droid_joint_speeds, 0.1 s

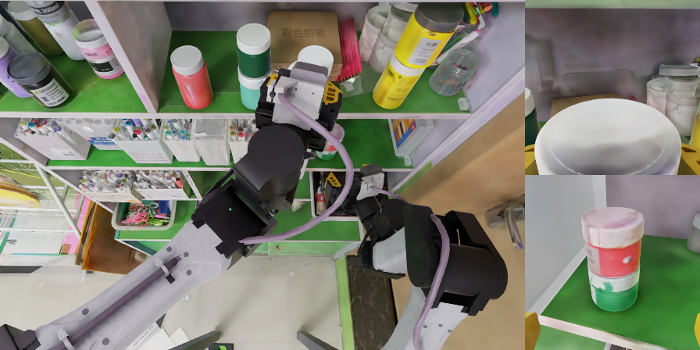R joints -9 130 35 84 -25 -5, 457 -241 358, 95 27 -16, 28 -96 0, 86. L joints -45 101 84 20 -28 0, 442 -82 700, 96 -28 5, -28 -96 1, 57. Camera 134 -22 1044, 42 0 -91, 1 -100 0

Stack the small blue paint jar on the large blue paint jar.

[0.00, 0.00, 0.00, 0.00, 0.00, 0.00, 0.09, 0.01, 0.05, 0.04, 0.00, 0.04, 0.00, 0.83]
